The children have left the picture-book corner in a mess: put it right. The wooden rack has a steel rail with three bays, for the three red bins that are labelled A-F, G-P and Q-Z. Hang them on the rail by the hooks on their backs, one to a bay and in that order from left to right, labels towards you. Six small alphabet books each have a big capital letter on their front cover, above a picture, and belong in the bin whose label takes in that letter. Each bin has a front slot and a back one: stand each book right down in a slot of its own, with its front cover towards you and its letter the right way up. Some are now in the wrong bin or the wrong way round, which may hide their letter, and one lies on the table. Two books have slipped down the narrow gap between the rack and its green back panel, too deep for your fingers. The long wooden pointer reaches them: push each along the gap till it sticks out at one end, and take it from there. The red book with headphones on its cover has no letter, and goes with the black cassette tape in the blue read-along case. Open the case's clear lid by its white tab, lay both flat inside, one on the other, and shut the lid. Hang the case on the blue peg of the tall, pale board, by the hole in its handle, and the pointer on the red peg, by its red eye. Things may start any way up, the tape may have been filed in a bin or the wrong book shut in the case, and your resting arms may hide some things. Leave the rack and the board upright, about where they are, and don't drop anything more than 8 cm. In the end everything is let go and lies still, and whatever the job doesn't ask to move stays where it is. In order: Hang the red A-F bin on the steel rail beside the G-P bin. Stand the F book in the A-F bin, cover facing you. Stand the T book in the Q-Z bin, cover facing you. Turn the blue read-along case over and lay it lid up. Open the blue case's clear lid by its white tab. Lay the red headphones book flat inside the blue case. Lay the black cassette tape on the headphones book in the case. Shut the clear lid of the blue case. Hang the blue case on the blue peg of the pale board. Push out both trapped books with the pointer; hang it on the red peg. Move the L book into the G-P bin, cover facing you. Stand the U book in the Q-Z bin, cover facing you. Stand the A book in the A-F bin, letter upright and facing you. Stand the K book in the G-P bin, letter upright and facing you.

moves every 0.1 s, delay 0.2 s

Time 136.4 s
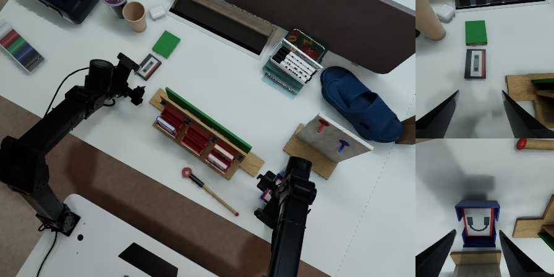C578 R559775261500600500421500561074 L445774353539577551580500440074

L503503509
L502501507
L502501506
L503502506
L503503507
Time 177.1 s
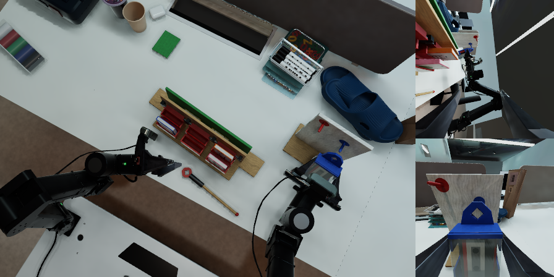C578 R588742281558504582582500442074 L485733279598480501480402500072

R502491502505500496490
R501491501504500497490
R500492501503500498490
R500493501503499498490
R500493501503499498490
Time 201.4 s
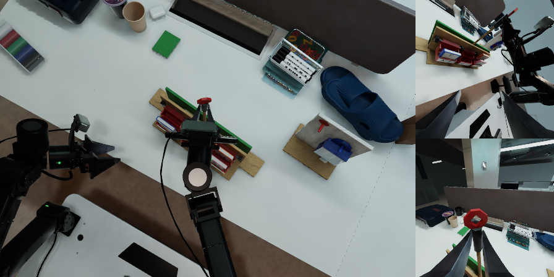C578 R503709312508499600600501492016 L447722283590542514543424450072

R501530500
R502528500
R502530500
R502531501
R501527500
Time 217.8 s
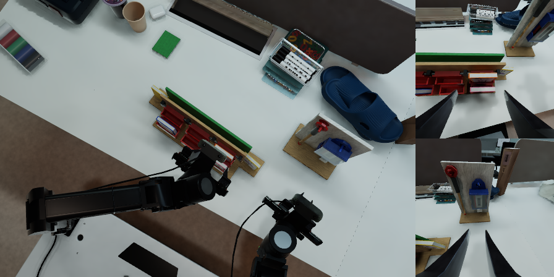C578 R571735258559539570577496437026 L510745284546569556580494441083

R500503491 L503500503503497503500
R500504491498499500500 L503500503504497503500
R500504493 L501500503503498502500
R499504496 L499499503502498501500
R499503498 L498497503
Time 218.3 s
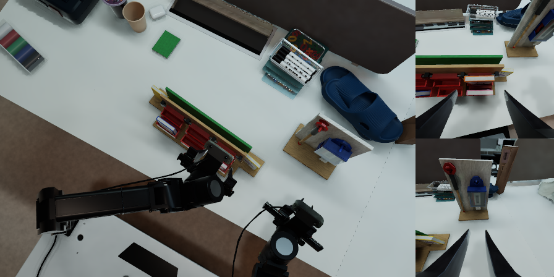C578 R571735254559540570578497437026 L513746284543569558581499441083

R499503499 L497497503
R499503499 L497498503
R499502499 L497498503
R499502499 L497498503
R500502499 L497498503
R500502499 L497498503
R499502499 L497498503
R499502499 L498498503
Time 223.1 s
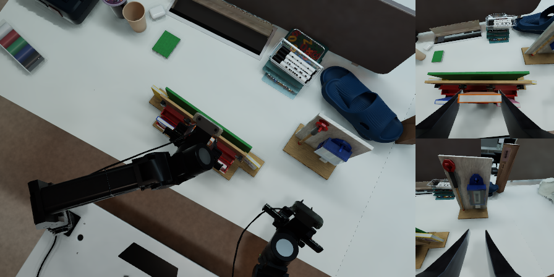C578 R570736253558541570578496438026 L503736301534569563582510444063

L495507506501502501490
L497504504
L500502502
L501502500
L501504500500501500490
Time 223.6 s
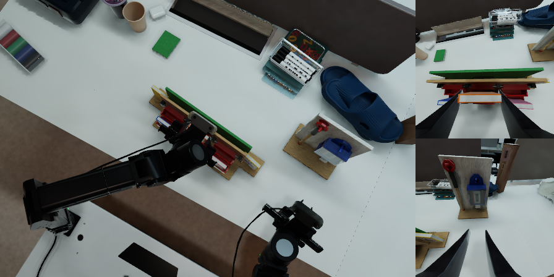C578 R570736253558541570578496438026 L499740303532570564582513444063

L500506501
L500506502
L501504501
L502500500
L503498499
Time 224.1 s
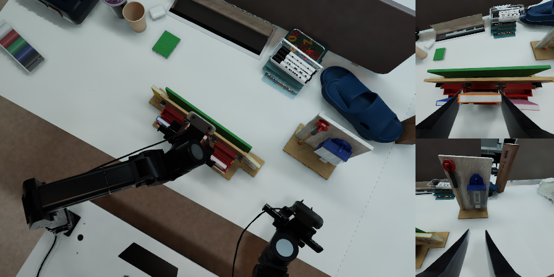C578 R570736253558541570578496438026 L498743304532570564582514445063

L503498499
L503498499
L503498499
L503498499
L503498499
L503498499
L502499499
hold
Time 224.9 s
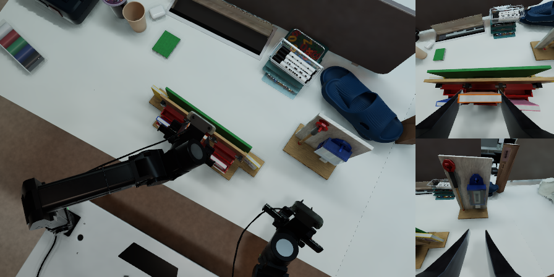C578 R570736253558541570578496438026 L498742304532570564582513444063

hold
hold
L503503502
L505506503501500500490
L505508502
L504509500
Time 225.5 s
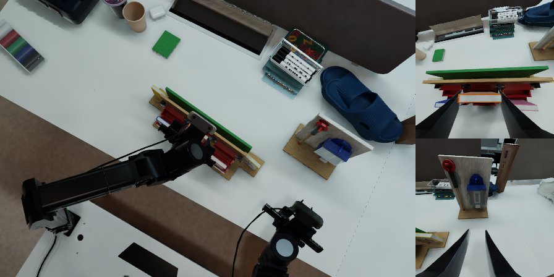C578 R570736253558541570578496438026 L499742304534569564582513443063

L503509499
L503509499
L500511501500499500490
L499515502499499499490
L497519502497500497490
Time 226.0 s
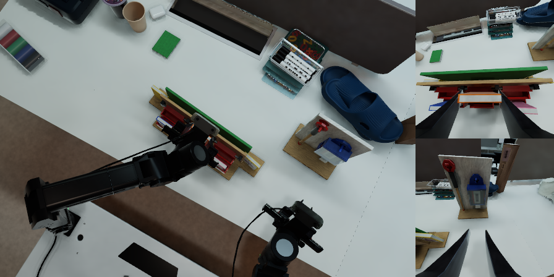C578 R570736253558541570578496438026 L501744304534568565581513443063

L496521503495500496490
L496522502494500497490
L495524501493500499490
L496524500494500501490
L495526500494500501490
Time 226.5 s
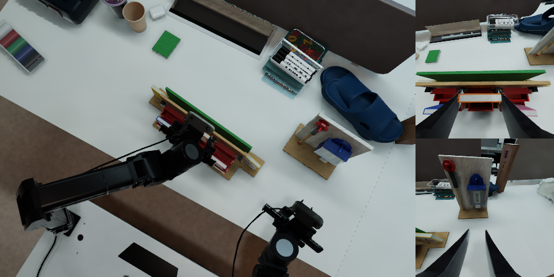C578 R570736253558541570578496438026 L500744305541565564582504444063

L494528500493501501490
L493528500493501502490
L494528499494500504490
L495527498495500505490
L495527498495500506490
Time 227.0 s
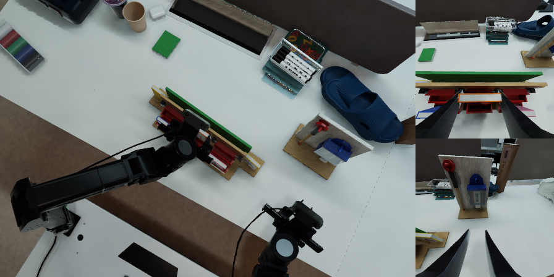C578 R570736253558541570578496438026 L500745306545564562582498443063

L495527498495500506490
L494527498495500506490
L495527497495500506490
L495527498495500506490
L495527497495501506490
L497510497499500507490
L499493497502500507490
L497491495503499511490
L495490494503499513490
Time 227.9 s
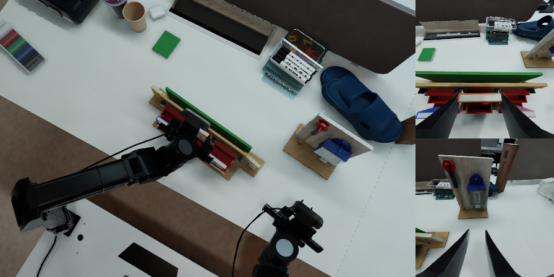C578 R570736253558541570578496438026 L500744305543566562582500443063

L494496496502499512490
L494501498501499510490
L495503500501499506490
L497504501501499503490
L497504501
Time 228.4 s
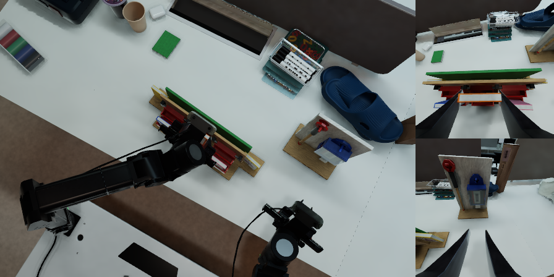C578 R570736253558541570578496438026 L499740303535568564581512443063

L498504501
L498503502
L498502502
L498502501
L498502501
L498503502
L498503502
L498502502
L498502502
L498502502
L498503501
L498502501
L499502501
L499502501
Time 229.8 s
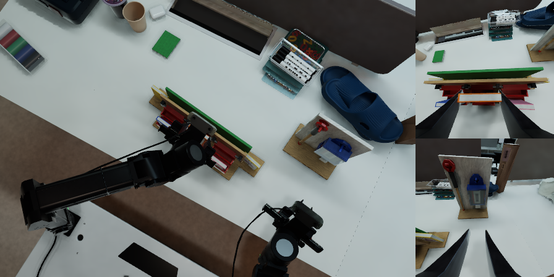C578 R570736253558541570578496438026 L499740303534568564582512443064

L499502501
L499502501
L499502501
L499502501
L499502501
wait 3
L500504502502500500490
L502507504504501498490
L502509504504501498490
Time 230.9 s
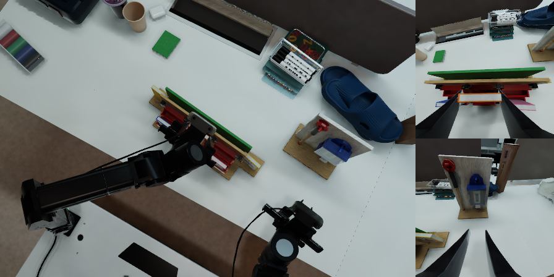C578 R570736253558541570578496438026 L499741304533568565582513444064

L502506503503501497490
L504502500
L505502498
L505503497
L504506498
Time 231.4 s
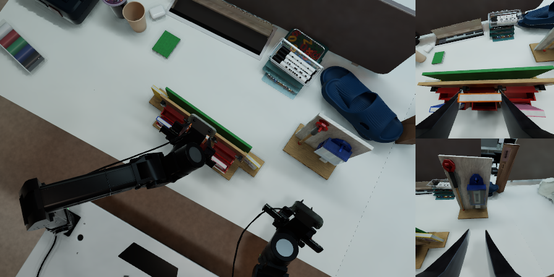C578 R570736253558541570578496438026 L500745304535565567581514444063

L501508499499500498490
L499511500498500497490
L497512500496501496490
L497510500495501495490
L497507499494501495490
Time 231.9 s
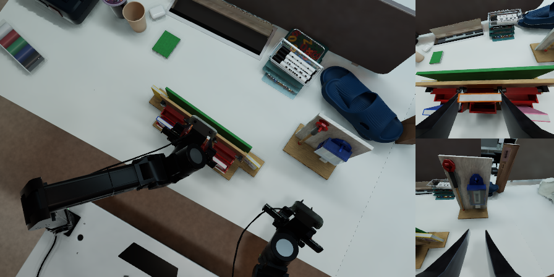C578 R570736253558541570578496438026 L500749305536564567582512444064

L497507498495501495490
L498506498496501496490
L498507498496501496490
L497507498495501496490
L498505498496501497490
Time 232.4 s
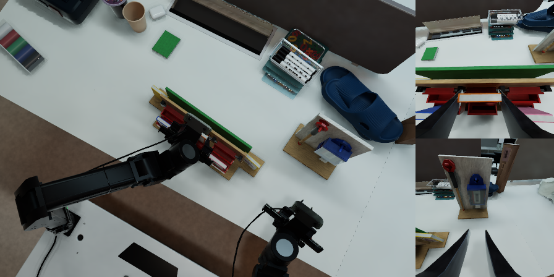C578 R570736253558541570578496438026 L498751306541565564582505443064

L499503497497501498490
L499502497
L499502497
L499502497
L499502496
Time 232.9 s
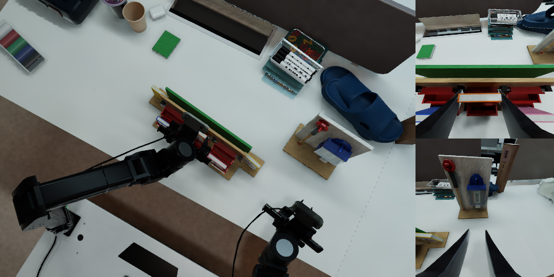C578 R570736253558541570578496438026 L498752306543565563582501443064

L499502497
L500502497
L500502496
L499502497
L499502497
L500502496
L500502496
L499502497
L500502497
L500502496
L500502496
L499502497
L500502497
L500502497
L499502497
L499502496
L500502496
L500502497
L500502497
L500502496
R498502503498496500500 L500502496498501500514
R496503505496492500500 L500502497498501500512
R492506509494486499500 L496494493499500500508
R490507513493483499500 L493486489501500499500
R488508515491481499507 L490481486
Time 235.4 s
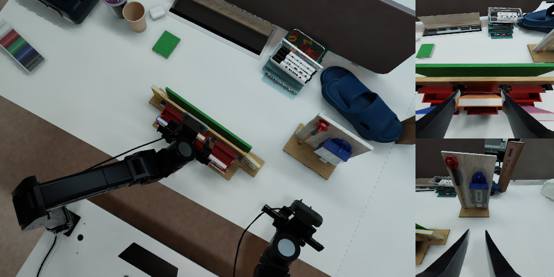C578 R569738254552544573583493445026 L497753305542566562582502443074

R488508515491480499507 L489482486
R487509514491479499505 L480485490498504501500
R487510514491479499500 L471485494497509502500
R488508513492480498500 L466486501496512502500
R488507512492482499500 L466488504496514502500
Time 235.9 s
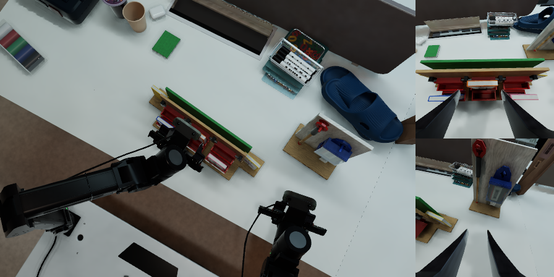C578 R565741260532553578594487470033 L491745301544565562581501441074

R490506509494486499500 L473492503497512502500
R490507510493485499500 L476494502497512502500
R489509511492482499500 L476494503497512502500
R487509513492479499500 L479495502498510502500
R486510512491479500500 L487496499498509501500
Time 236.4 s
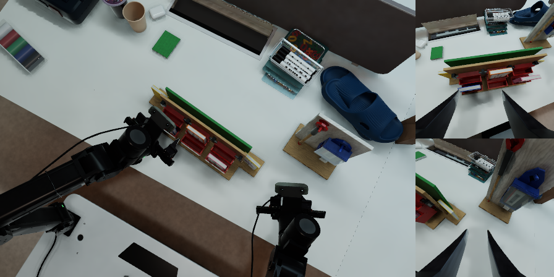C578 R561745265513562578599484496033 L476739304551569552571500430074

R486510512491479500500 L495499497498506501500
R485510511491479500500 L499500497499503500500
R485510510491479500500 L502498497
R485510510491479500500 L502498497
R484510510491479500500 L502498498
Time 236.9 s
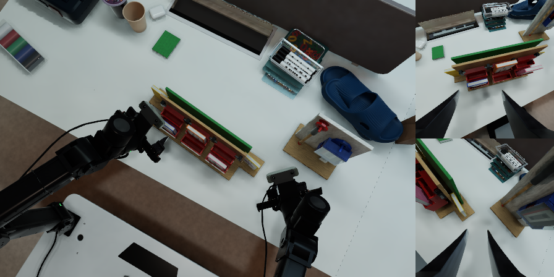C578 R556749272489573568594485531033 L471738305552571547566501425074

R483511510491478500500 L502498498
R483510509490478500500 L502499498
R484510508490479501500 L502499498
R488507502494486501500 L502499498
R489506501494488502500 L502499498
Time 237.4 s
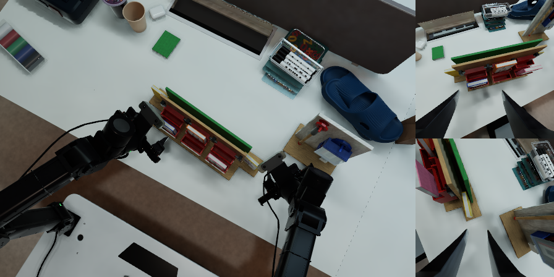C578 R551754279472581551579489560033 L471738305553571547566501425074

R489504503495488502500 L502499498
R488505504494488502500 L502499498
R490504500495491502500 L502498499
R491502500496492502500
R492503501496491502500
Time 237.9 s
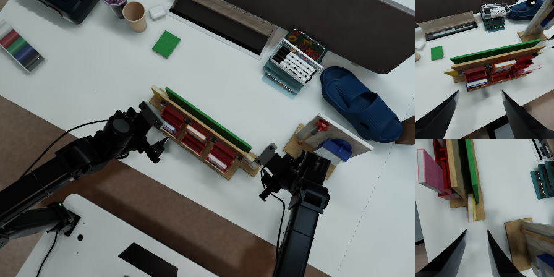C578 R548756281465585540568494573033 L471738305554571546565500424074

R490504502496490502500
R490503500496492502500
R491501499496493502500
R493500499497495502500
R495501497498498502500
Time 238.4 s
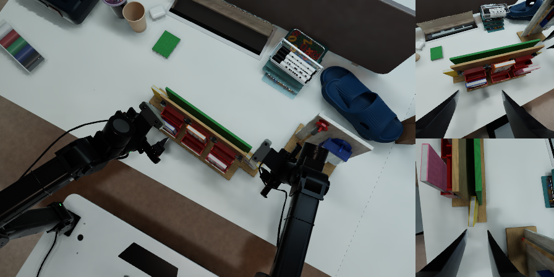C578 R547757283462587532560497580033 L471738304554571546565500424074

R496500497
R496500497
R496499498
R496499498
R496498498
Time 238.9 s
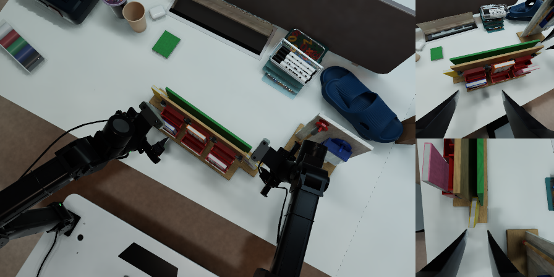C578 R546758283461587530558498581033 L471737305554570546565500424074

R497498498
R496498498
R496498498
R496498498
R496498498
R496498498
R497498498
R498499498
R499499499
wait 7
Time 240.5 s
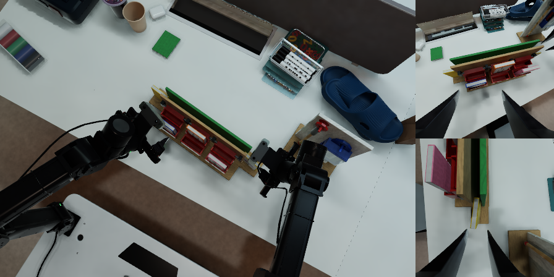C578 R545758282460587530558499581033 L471737305554570546565500424074

R493508501
R486517501500499501500
R485521505
R489520508
R494516509
R495514507
R499510506500501500466
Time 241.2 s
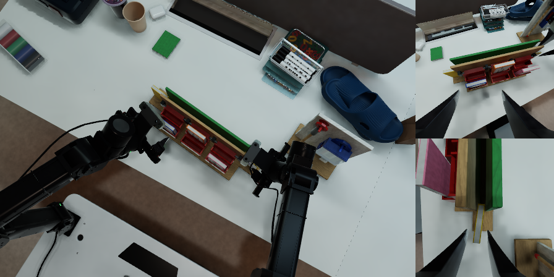C578 R540765284459586530557499582033 L471737304554571546565500424074

R502507506499501500466
R503505504499501500480
R501506501498500500489
R501505500499500499489
R501505499499500499489
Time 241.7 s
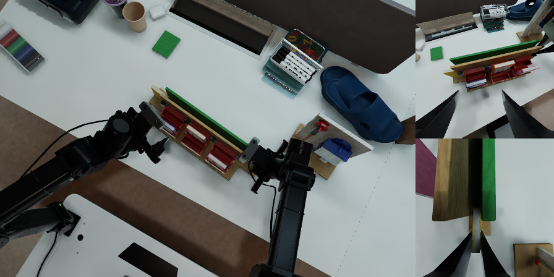C578 R540766286458586530557499582011 L471737304554571546565500424074

R506501496
R511496493
R514494489
R516492488
R519486486
R521481483501500500490
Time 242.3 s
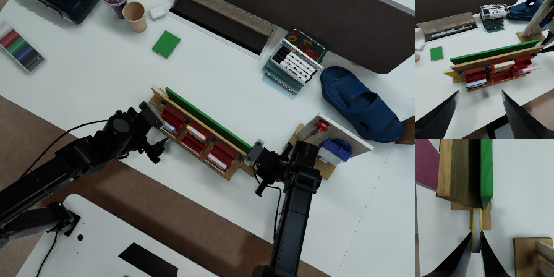C578 R544765283459586529558500582011 L471737304554571546565500424074

R519465482503499501490
R515453482503499501490
R502444486504499501490
R491444489504499502490
R479448496504499503490
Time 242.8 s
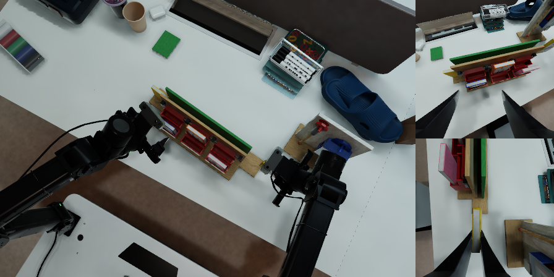C578 R553747276459585534558496581011 L471737304554571546565500424074

R471452501504499503490
R464467506503499504490
R463480509503500503490
R466489510502501503490
R468498513503501502490
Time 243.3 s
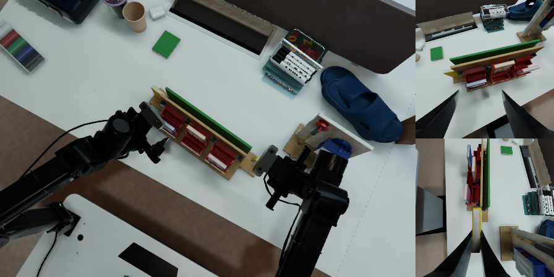C578 R540727277455580539556491582011 L471737304554571546565500424074

R469508515503501501490
R474511514
R479516514
R483519513
R485519513
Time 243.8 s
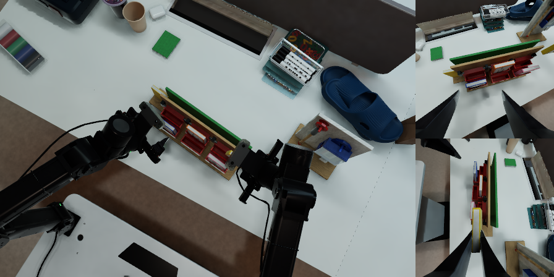C578 R525729281453578541556491582011 L471737304554571546565500424074

R490517511
R494514508
R496512507
R496510507
R497508506
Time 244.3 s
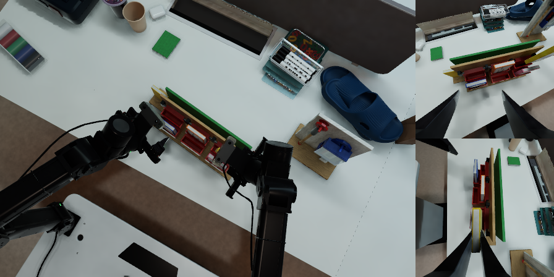C578 R519737284453578541556491582011 L471737304554571546565500424074

R499505504
R501505504
R501507504
R500509504
R499508504
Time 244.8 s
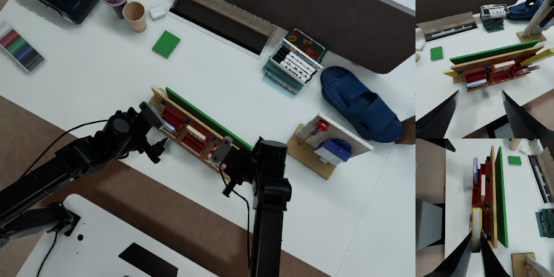C578 R518740284453578541556491582011 L471737304554571546565500424074

R500505504
R502502503
R502501502
R502501502
R502501503
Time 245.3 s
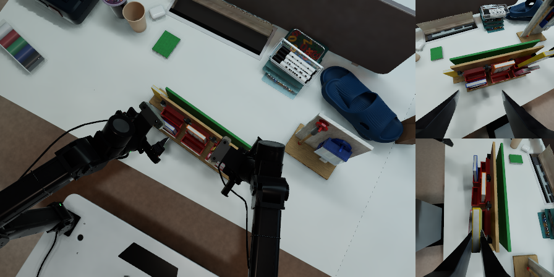C578 R517742285453578541556491582011 L471737304554571546565500424074

R502501503
R502501503
R502501503
R502501503
R501501502
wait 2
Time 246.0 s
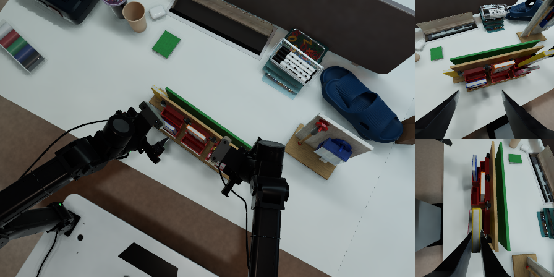C578 R518742285454578542557490582011 L471737304554571546565500424074

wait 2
R501504502501500501490
R502506504502501501490
R503507503
R503506501
R503503498
